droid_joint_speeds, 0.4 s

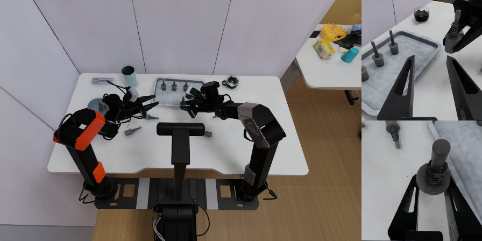R joints 32 106 -61 -10 26 -21, 348 -28 115, 35 76 -54, 90 -43 -1, 25. L joints -20 100 -27 -73 -43 3, 338 97 172, 48 -87 -8, -88 -48 1, 34. Camera -163 -8 873, 49 -1 -87, 1 -100 2

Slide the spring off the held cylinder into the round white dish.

[0.09, 0.12, -0.27, 0.12, -0.08, 0.06, 0.85, -0.14, 0.20, -0.11, -0.23, 0.05, -0.06, 0.63]
